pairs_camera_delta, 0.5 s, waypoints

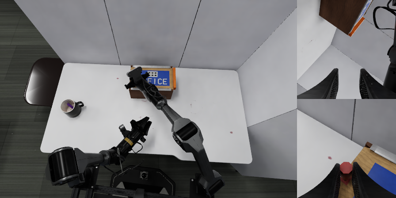R -96 -134 957, -49 -48 73, 82 -52 22, 14. L -5 109 834, 62 -63 47, -32 -74 -58, 26. Camera 996, 0 -38 -93

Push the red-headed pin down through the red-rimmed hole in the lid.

R: position x=+4 y=+8 z=+24 rotation rx=-1.0 ry=+0.9 rz=+0.2 grip=-14 | L: position x=+0 y=+0 z=+0 grip=+1
